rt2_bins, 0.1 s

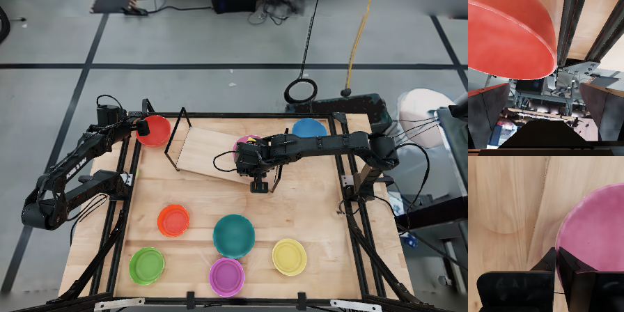R 53 -54 133, 15 27 -95, 99 0 15, 2. L 259 416 103, 71 -11 -70, 0 99 -15, 80. Camera -255 4 932, 42 1 -91, 1 -100 0

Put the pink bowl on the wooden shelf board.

0 126 128 127 128 129 129 255 128 128 128 128 128 128 12
